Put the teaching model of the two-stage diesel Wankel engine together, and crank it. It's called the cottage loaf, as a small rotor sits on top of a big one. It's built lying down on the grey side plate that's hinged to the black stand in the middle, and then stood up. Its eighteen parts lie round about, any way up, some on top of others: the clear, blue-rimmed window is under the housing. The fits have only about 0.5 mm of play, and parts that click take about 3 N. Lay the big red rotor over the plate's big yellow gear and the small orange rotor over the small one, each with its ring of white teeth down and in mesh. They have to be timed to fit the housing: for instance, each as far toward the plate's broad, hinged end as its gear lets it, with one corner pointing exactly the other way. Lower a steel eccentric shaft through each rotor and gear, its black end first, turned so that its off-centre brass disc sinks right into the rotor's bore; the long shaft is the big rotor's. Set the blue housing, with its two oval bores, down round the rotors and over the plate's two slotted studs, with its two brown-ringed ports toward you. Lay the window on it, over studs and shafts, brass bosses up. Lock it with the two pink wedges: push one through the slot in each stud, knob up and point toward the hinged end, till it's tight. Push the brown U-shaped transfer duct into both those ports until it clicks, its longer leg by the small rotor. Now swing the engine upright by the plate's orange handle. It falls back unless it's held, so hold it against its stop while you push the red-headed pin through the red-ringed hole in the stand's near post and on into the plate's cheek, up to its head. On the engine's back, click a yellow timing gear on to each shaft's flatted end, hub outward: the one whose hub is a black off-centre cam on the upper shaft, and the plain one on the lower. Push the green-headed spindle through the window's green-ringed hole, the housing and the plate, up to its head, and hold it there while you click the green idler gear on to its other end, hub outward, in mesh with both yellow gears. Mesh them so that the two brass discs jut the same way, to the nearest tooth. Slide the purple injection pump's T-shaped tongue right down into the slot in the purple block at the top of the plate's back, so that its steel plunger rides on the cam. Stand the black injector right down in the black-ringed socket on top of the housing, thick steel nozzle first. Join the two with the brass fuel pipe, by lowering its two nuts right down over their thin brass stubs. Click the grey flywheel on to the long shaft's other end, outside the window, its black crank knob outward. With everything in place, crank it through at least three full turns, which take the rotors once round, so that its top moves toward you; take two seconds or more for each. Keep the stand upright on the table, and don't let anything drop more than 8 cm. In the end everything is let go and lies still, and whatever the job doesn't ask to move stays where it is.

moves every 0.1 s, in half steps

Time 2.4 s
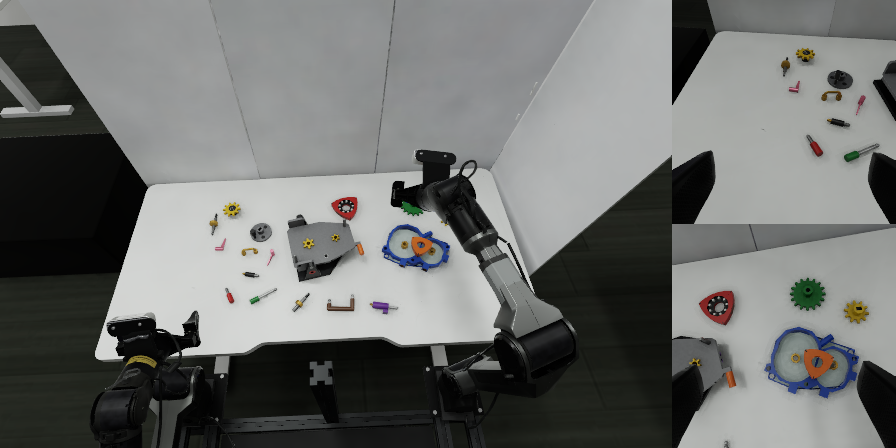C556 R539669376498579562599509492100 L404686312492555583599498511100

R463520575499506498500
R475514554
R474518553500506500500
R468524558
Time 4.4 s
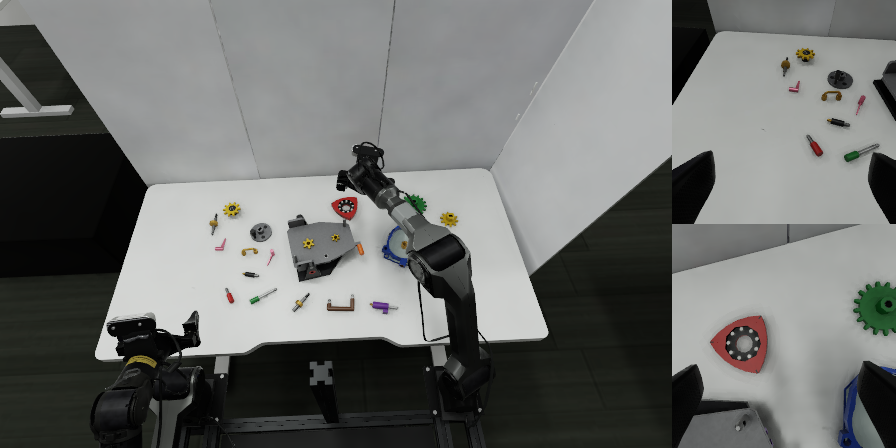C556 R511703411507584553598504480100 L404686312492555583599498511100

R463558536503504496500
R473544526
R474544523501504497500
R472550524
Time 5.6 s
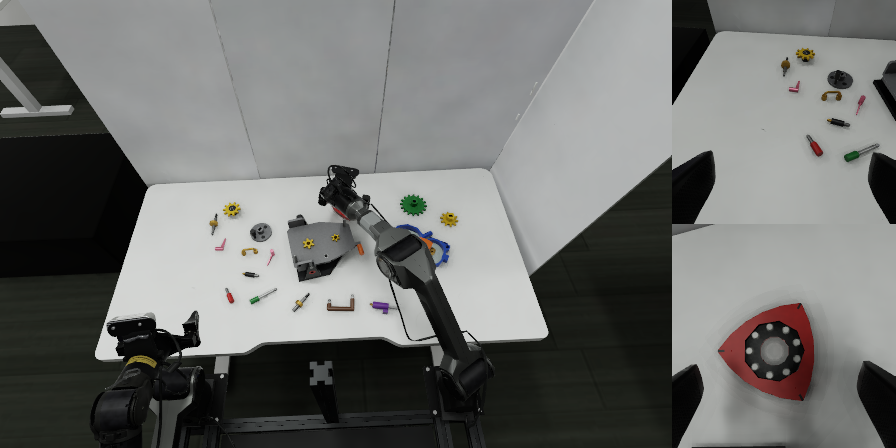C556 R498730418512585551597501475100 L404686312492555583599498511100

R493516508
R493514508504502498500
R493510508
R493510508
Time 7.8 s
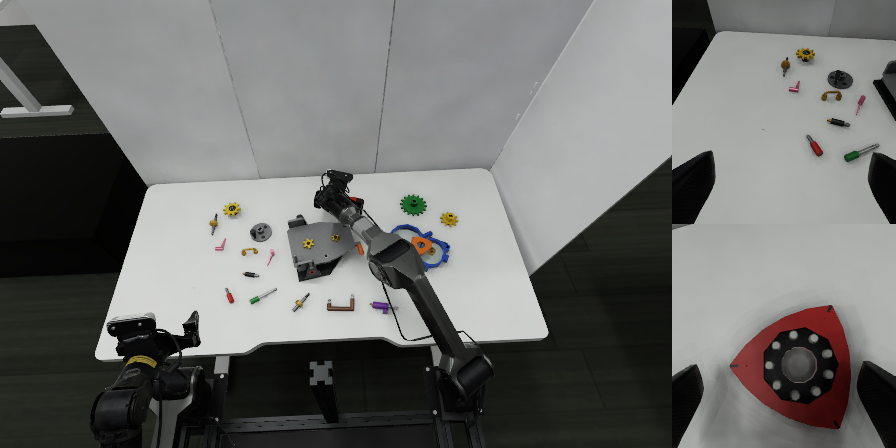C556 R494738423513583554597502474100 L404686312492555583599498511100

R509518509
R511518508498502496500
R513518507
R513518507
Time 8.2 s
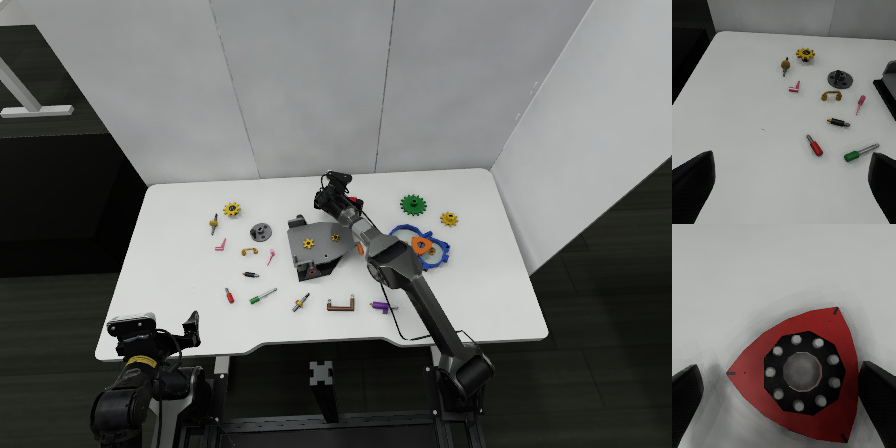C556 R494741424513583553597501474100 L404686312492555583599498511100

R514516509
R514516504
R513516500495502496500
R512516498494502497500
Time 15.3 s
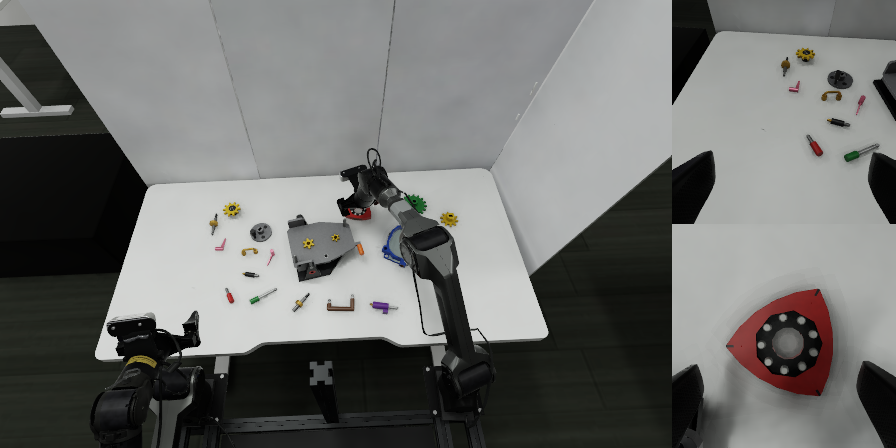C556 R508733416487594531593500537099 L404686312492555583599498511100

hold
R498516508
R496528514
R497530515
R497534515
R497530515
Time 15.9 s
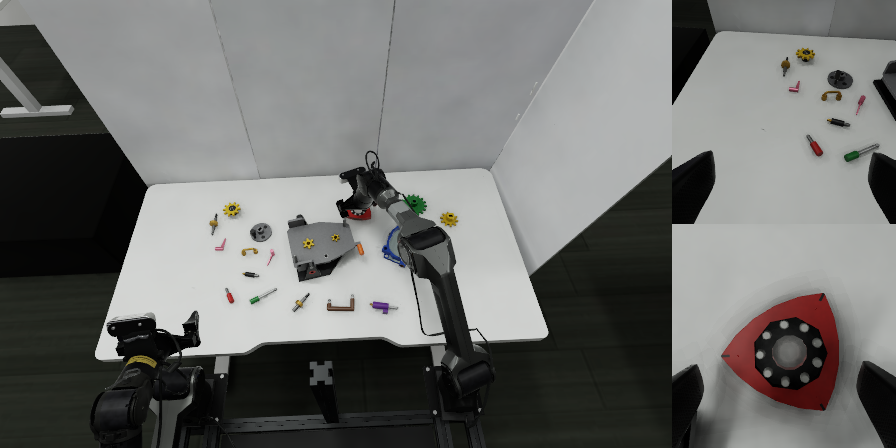C556 R507737417487594531593500538099 L404686312492555583599498511100

R498526517
R499524514
R499522514
R499518512
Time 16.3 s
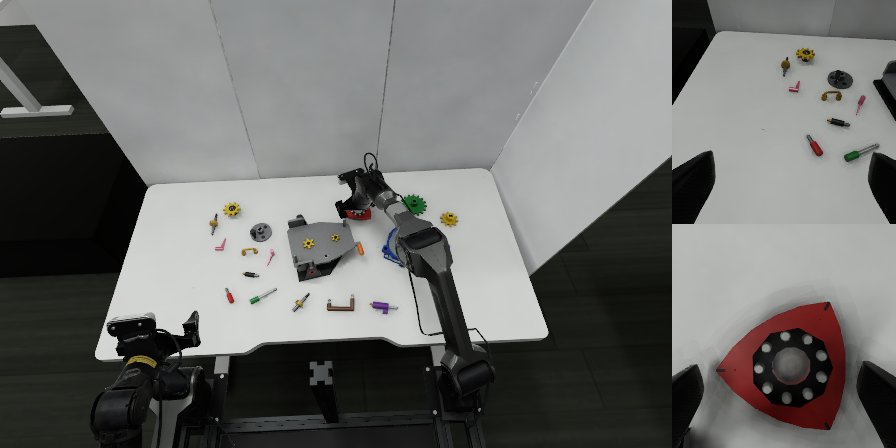C556 R506740419487594531592500538099 L404686312492555583599498511100

R500520509
R500520509
R499516507
R501512506
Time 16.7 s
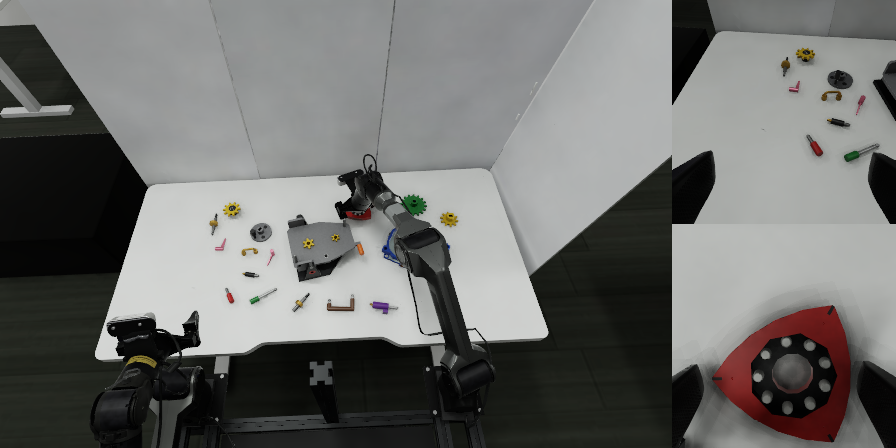C556 R506742419487594531592500538099 L404686312492555583599498511100

R501508506
R501506506
R500506504
R502508504
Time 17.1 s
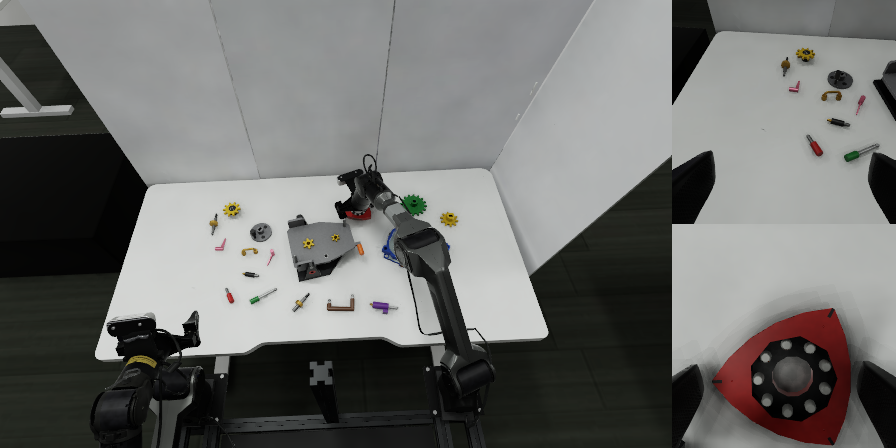C556 R506742420487594531592500538099 L404686312492555583599498511100

R501508502
R501504502500502500460
R501500502500502500460
R501498502500502500460
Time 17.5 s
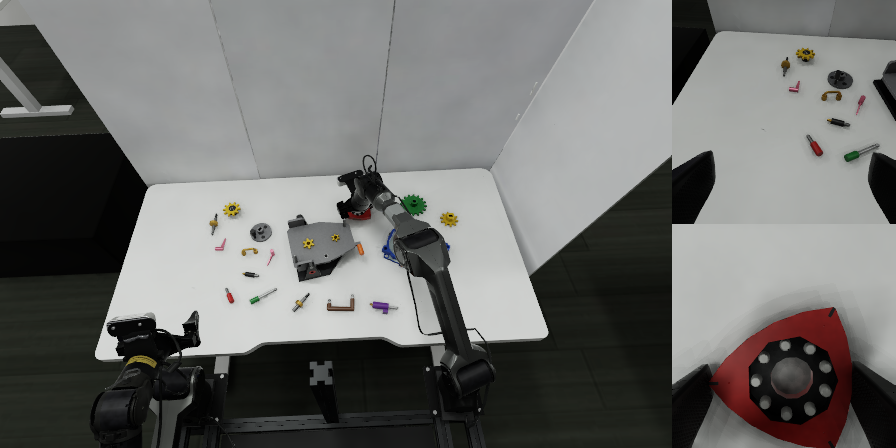C556 R506743420487594531592500538086 L404686312492555583599498511100

R501500502500502500460
R502500499500502500460
hold
hold
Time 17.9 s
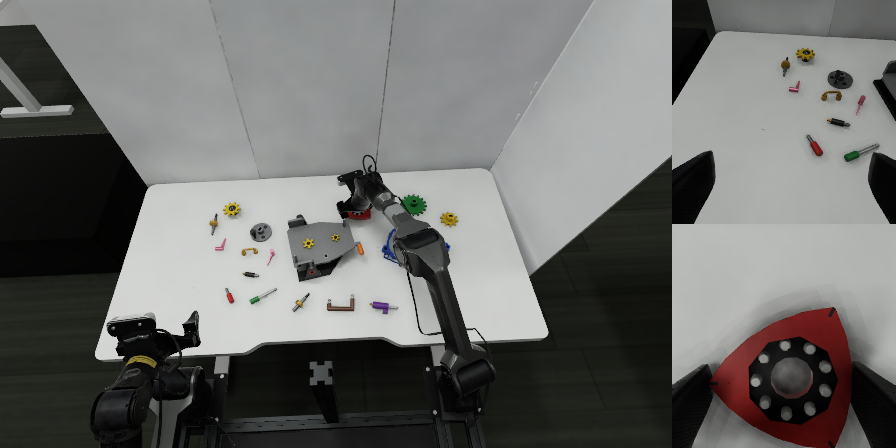C556 R506743420487594531593501538086 L404686312492555583599498511100

hold
hold
R498478496499500503490 L520500507492502486500
R497456495498502505490 L542498514486506469500
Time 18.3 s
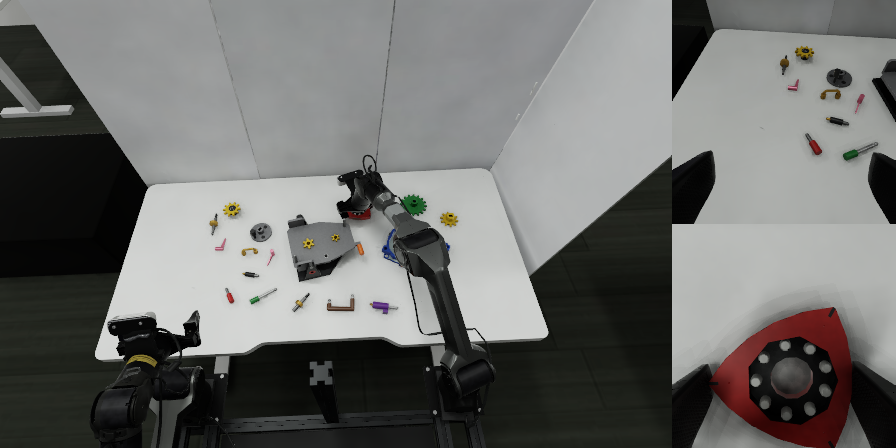C556 R506743420487594531593501537086 L405687312494557582599496510100

R489422483498504517490 L565494524477508453500
R482394475498506526490 L580488527472506440500
R470374462496510543490 L592484532466504432500
R463370447493514554490 L599480533461504428500
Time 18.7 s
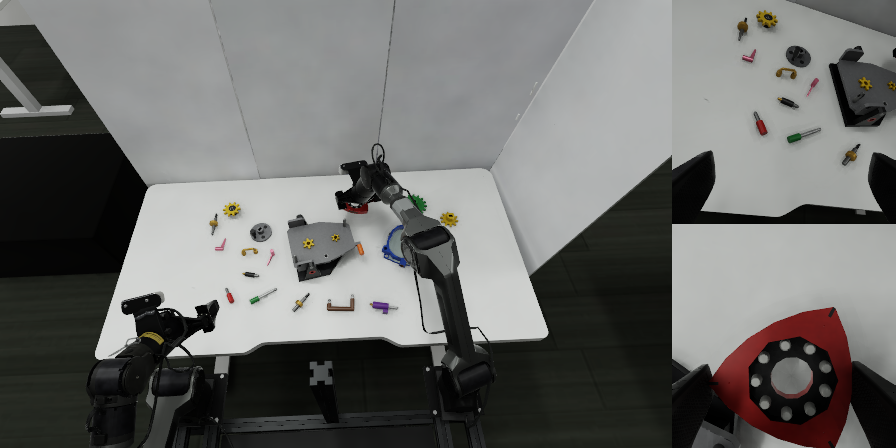C556 R503729417476592531594513533086 L415686316513567573595471510100

R455376433489514560490 L600476535458500427500
R450378432490514562490 L600474537455498429500
R446380429489514565490 L597472541453494430500
R444382426488514566490 L596470544451492431500
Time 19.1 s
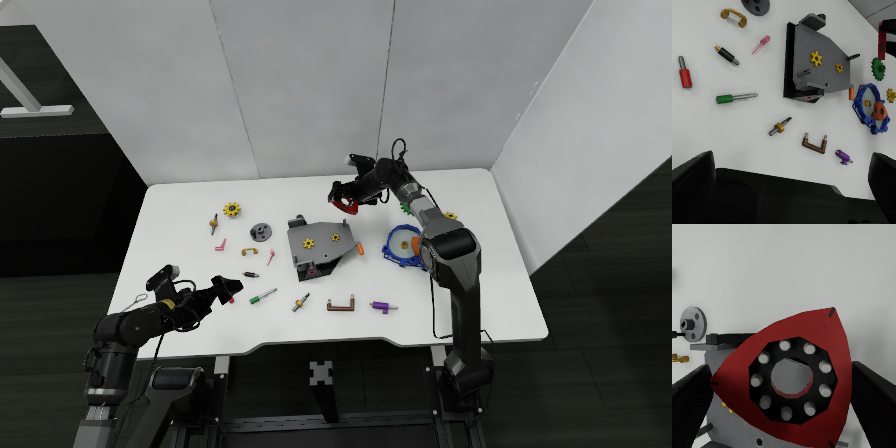C556 R494708404446580527584551518086 L432683324544573553574438525100

R443386419484514568490 L592468548450490432500
R443390415481514569490 L589466552449488434500
R444398405477516571490 L585466556445486436500
R446404400474516573490 L582468560443484437500
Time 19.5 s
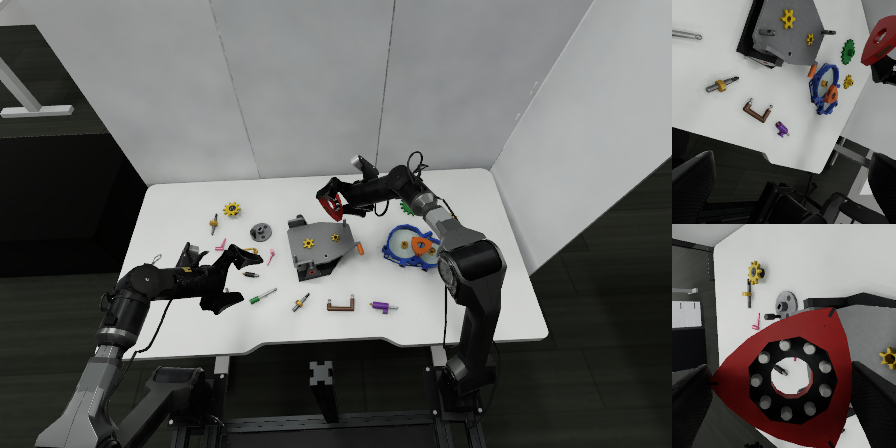C556 R486691389422558526560580500086 L446680333565567536546427551100

R454418398471516568490 L578472565443482440500
R458430397469514564490 L575476568441482441500
R469450405472514554490 L572480575440480444500
R480464413475512547490 L569486581438480445500
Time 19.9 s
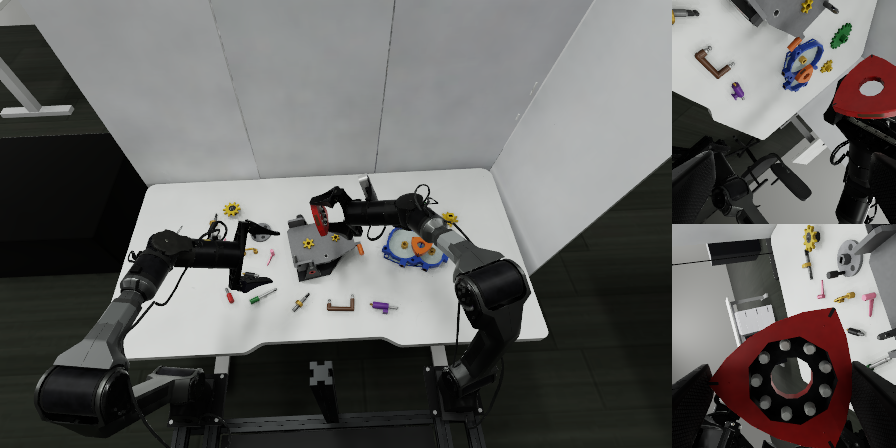C556 R481683373410535527529593478086 L457679345581554523516441579100

R489474447487508530490 L560488581443478449500
R493478474495502516490 L554494580446478454500
R495482491502500508490 L545498571453482459500
R494484494505498504490 L537500564459484465500
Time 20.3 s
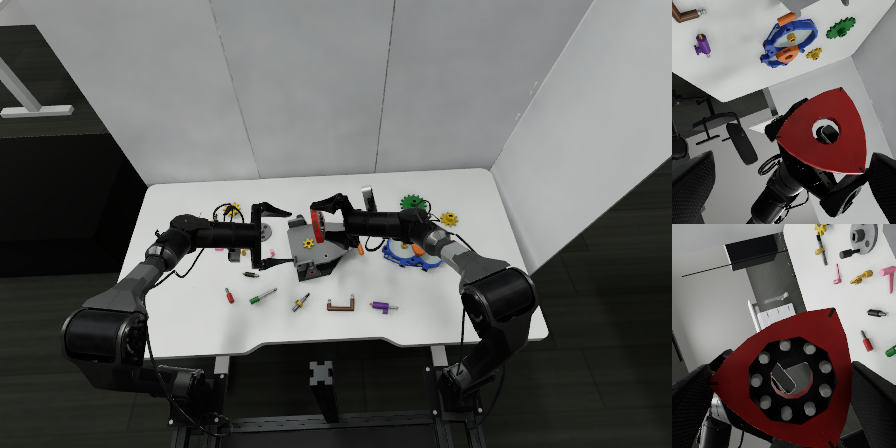C556 R480681369409529529520594471086 L464681356589542520496464593100

R494486494505496504490 L525498541474490478500
R493488492506496503490 L515492519488494486500
R496488493504496503490 L508490507496498493500
R496490493 L506490503
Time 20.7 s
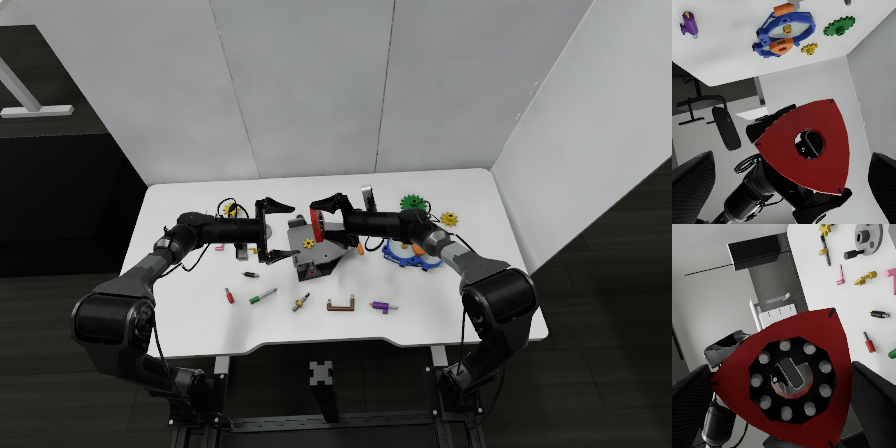C556 R480680369408527529520594473086 L467682361591536521489474596100

R497494495 L504492503
R497496495 L504492503
R498498496 L504494503
L504496503
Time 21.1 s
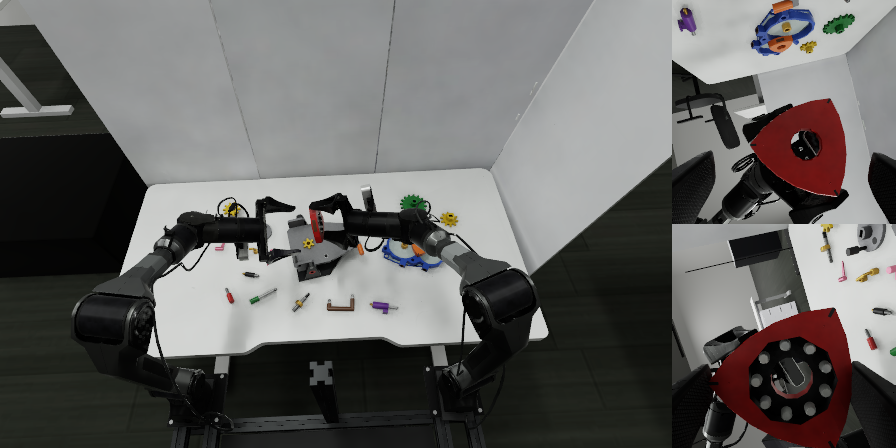C556 R479680368408527528519594473086 L467681362591536521488475596100

hold
hold
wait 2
L514502504500502500500
L530506509499504498500
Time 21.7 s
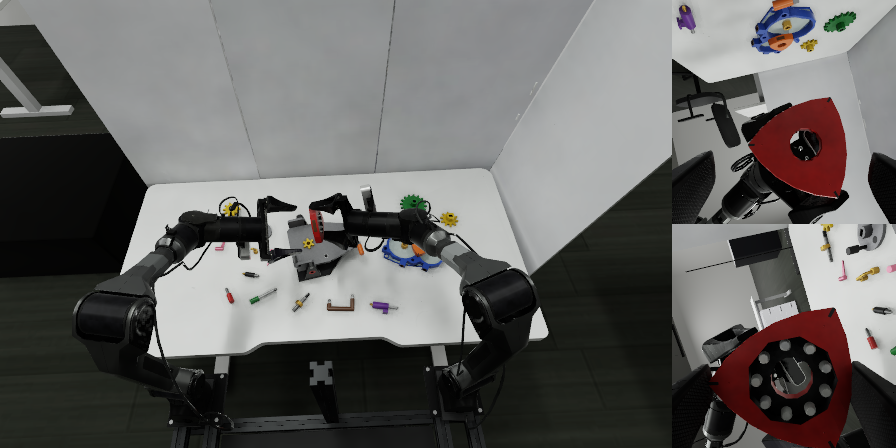C556 R479680368408527528519594473086 L468681362591535520488475596100

L537508514
L536510517500502500500
L526508515
L521506514
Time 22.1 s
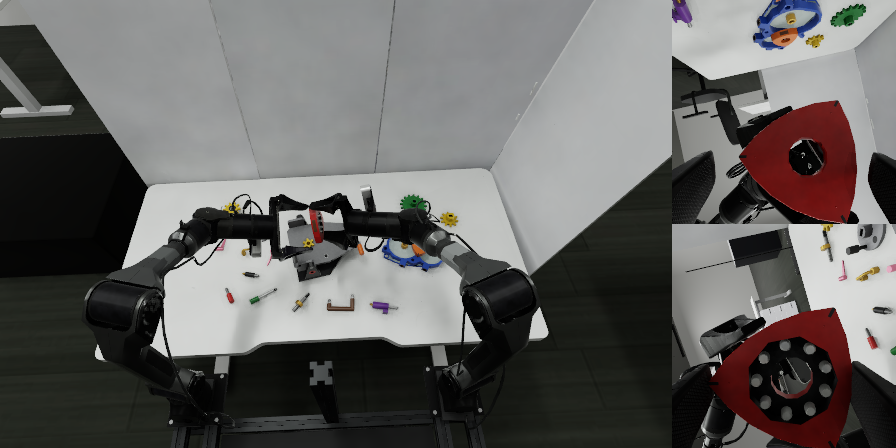C556 R479680368408527528519594473086 L474682363592535517491476597100

L517506511501500502500
L516504512
L515504510
L512504509
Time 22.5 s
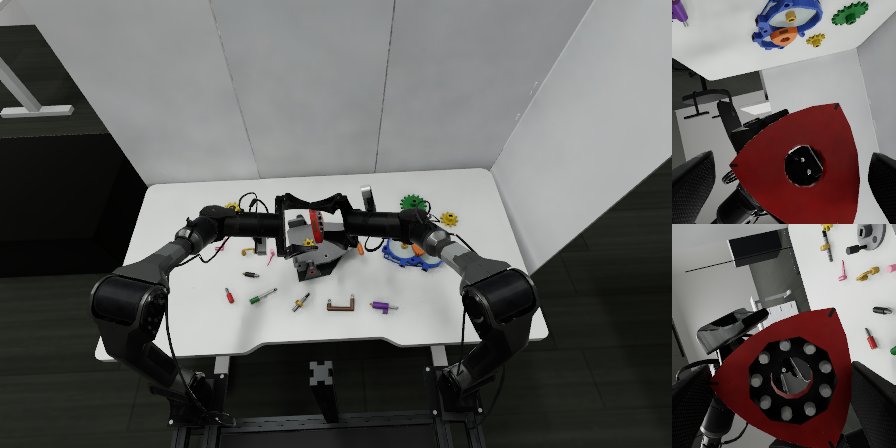C556 R479680368408527528519594473086 L478683365592535516492476597100

L514506509
L514508509
L508506507
L503502505
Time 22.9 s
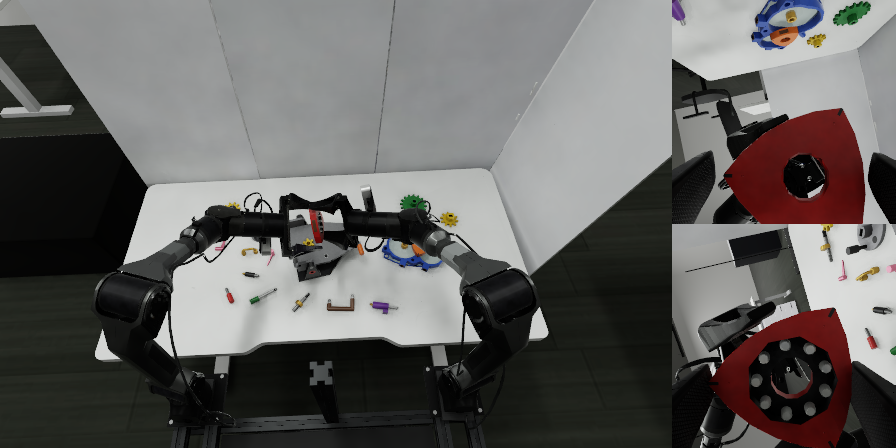C556 R479680368408527528519594473086 L480684365592535516492477597100

L500500504
L498500505
L498502505
L497502504
hold
L499500503500500500460
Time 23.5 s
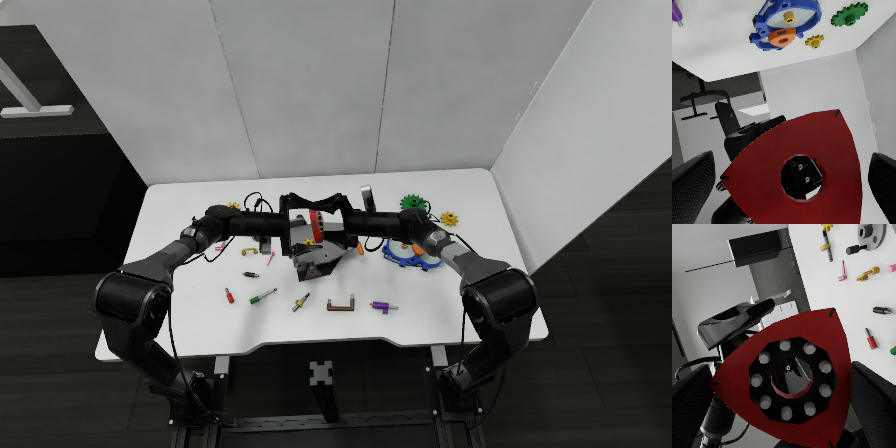C556 R479680368408527528519594473086 L480684366592535517491476597093

L498500501500500500460
L500500500500502500460
L498500501500500500460
L498500501500500500460
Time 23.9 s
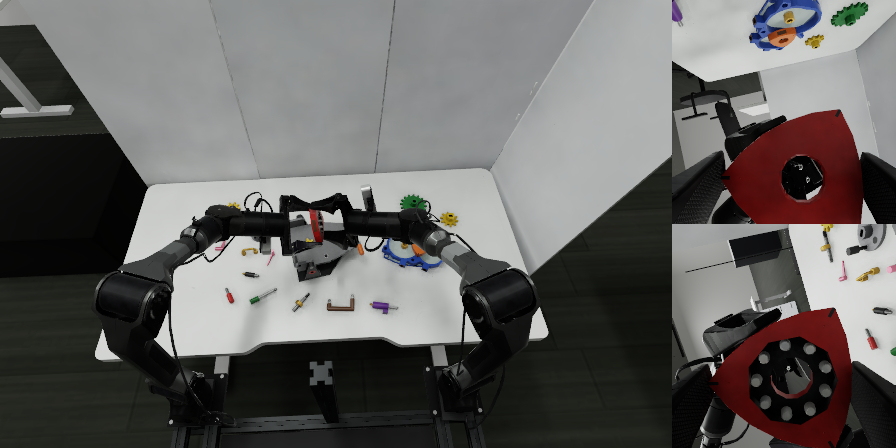C556 R479680368408527528519594473086 L480684366592535517491476597086

hold
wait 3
R500500500500500500514
R500500500500500500512
R500500500500500500509
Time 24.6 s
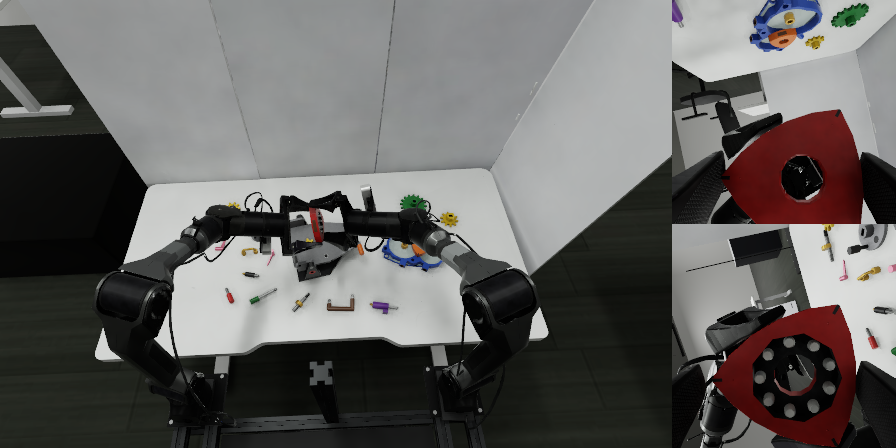C556 R479679368408526528519595473097 L480684366592535517491477597086

hold
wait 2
R524496494
R549490485503500496500
R553498460516496483500
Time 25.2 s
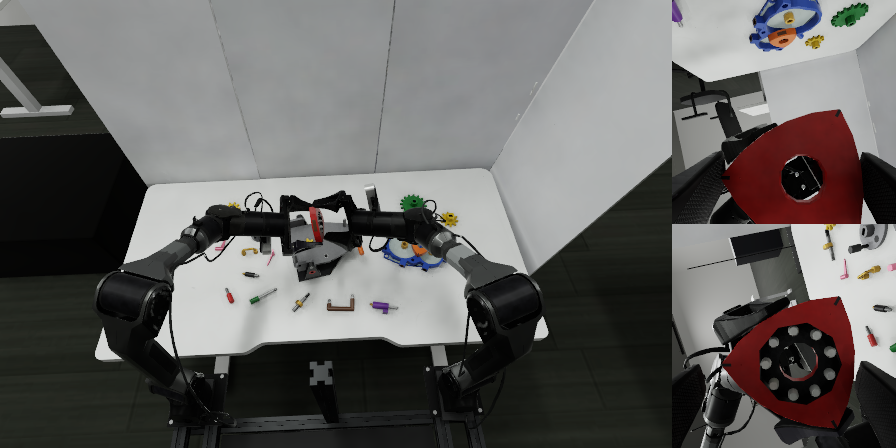C556 R483677366408527528520595476097 L480684366592535517491476597086

R548508445528492467500
R528532430542488452500
R517552430551490443500
R523570433557492437500 L501514493512508509490
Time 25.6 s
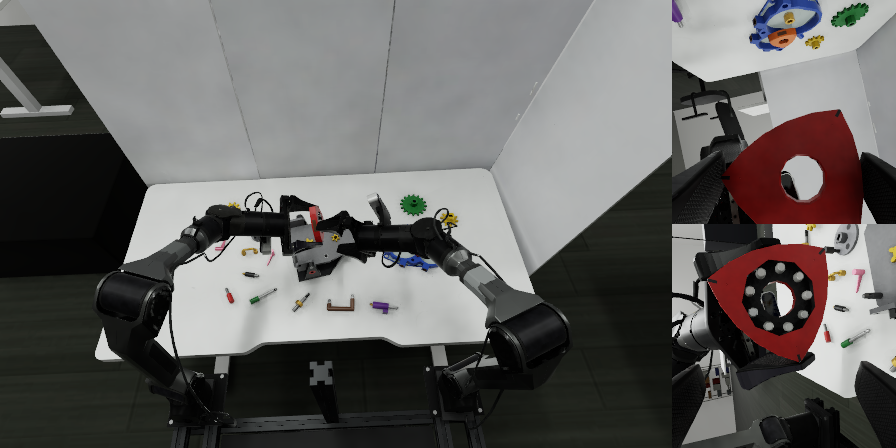C556 R487680353413541528543590501097 L480684366592536517492476597086

R538580439560494438500 L502530487522516520490
R556586456564496438500 L502544483535524531490
R568590470565498440500 L501554481543530538490
R579586494567500439500 L499560485552536542490
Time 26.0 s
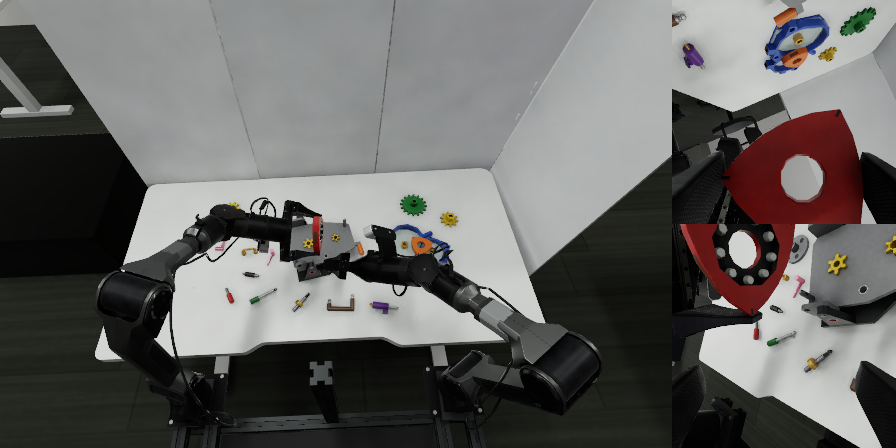C556 R495693343428557541569566530097 L480690362588547511511459590086

R584580512570500440500 L496562488555540543490
R579564532572500443500 L497560495559542543490
R570548546572498448500 L495558498559542541490
R552528554568496454500 L494552506560544540490
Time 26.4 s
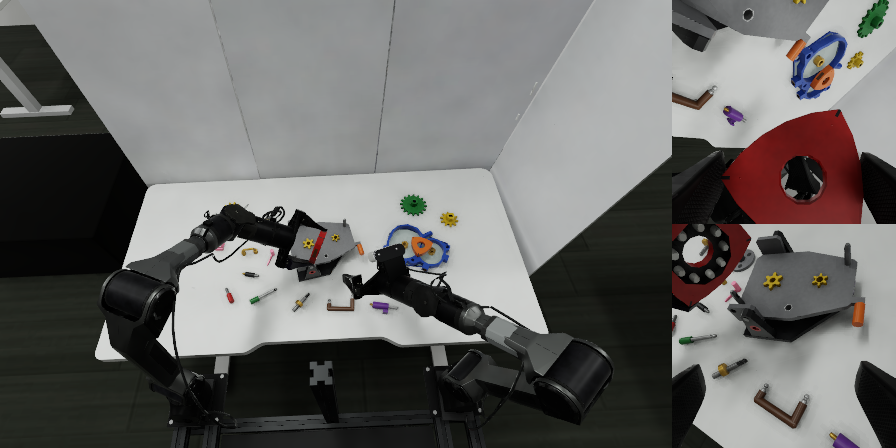C556 R507704346445557561583527550097 L479698360577563507543440567086

R536516558564494459500 L494548510561544538490
R520512555556492465500 L494542519563546537490
R511508551551490468500 L494540523562546535490
R506506533533494480500 L494536531562548535490
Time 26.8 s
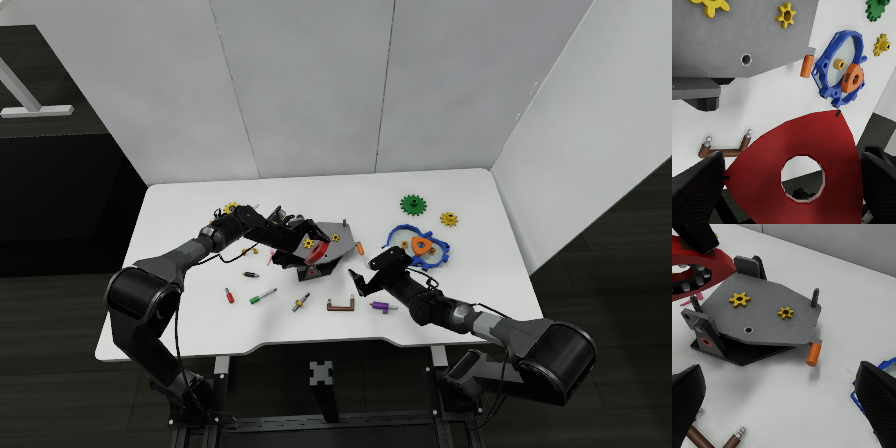C556 R509705354451547573581495558097 L478704361566574509569434530086

R506504520518498491500 L494536535562548535490
R507504508509500495500 L493534542562550535490
R507506505 L492532548562550535490
R507508505 L488534554562550535490
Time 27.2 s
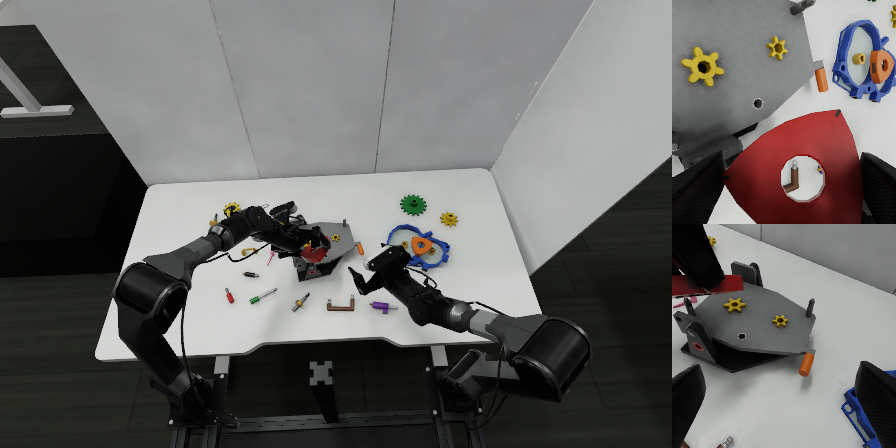C556 R509705355451545575581491558097 L477709366556581516583446488086

R506508503 L487536559562550535490
R505506502 L483540566560552536490
R504504503 L481540569558552537490
L476544570553548535490
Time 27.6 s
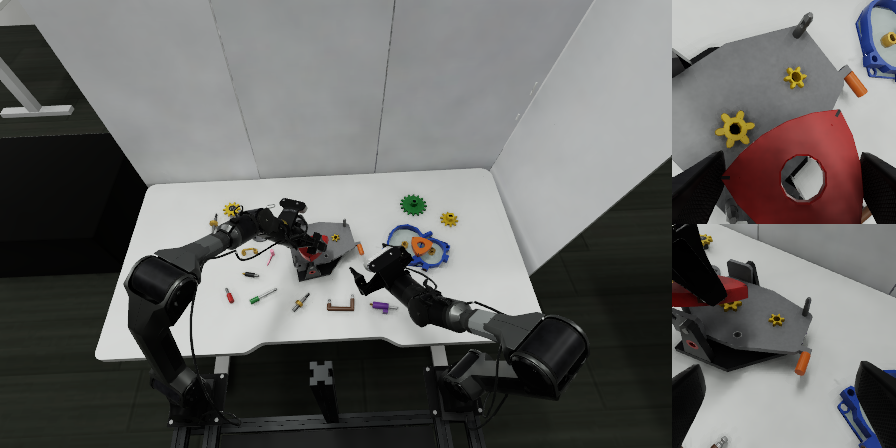C556 R510706356452545576581489558097 L474716374546585525581471449086

L472546570550544534490
L471552564541536530490
L470558559537530526490
L480540543525518516490
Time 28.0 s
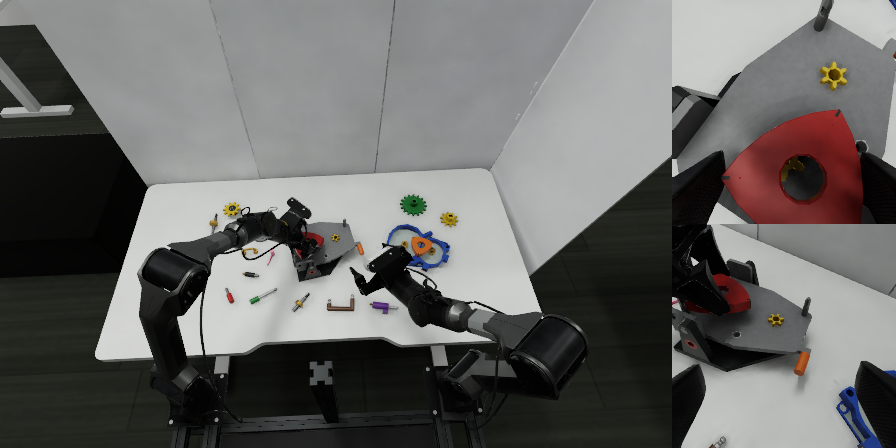C556 R510706356452545576581489558097 L470724381540586532571493430086

L489520526515508508490
L494506514508500502490
L496502509
L498504508
